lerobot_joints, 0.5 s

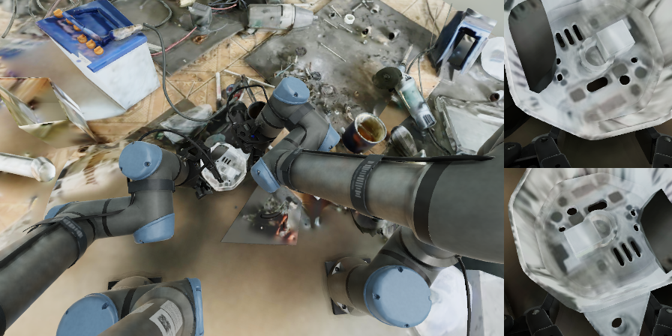R joints -50 -108 -125 -30 114 -76, 398 -15 25, -18 37 -91, 90 43 0, 72. L joints -87 -88 -150 -24 71 65, 339 108 29, 15 -31 -94, -90 -44 0, 65. Camera 105 28 757, 34 -9 -94, -8 -99 7
{"right_j1.pos": -50.4, "right_j2.pos": -108.3, "right_j3.pos": -125.3, "right_j4.pos": -30.4, "right_j5.pos": 113.6, "right_j6.pos": -75.8, "right_grip.pos": 82, "left_j1.pos": -86.5, "left_j2.pos": -87.6, "left_j3.pos": -149.8, "left_j4.pos": -24.4, "left_j5.pos": 71.4, "left_j6.pos": 65.3, "left_grip.pos": 74}

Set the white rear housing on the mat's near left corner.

{"right_j1.pos": -49.7, "right_j2.pos": -108.6, "right_j3.pos": -125.4, "right_j4.pos": -29.9, "right_j5.pos": 113.6, "right_j6.pos": -75.2, "right_grip.pos": 82, "left_j1.pos": -87.3, "left_j2.pos": -88.5, "left_j3.pos": -149.5, "left_j4.pos": -23.7, "left_j5.pos": 71.6, "left_j6.pos": 64.4, "left_grip.pos": 73}
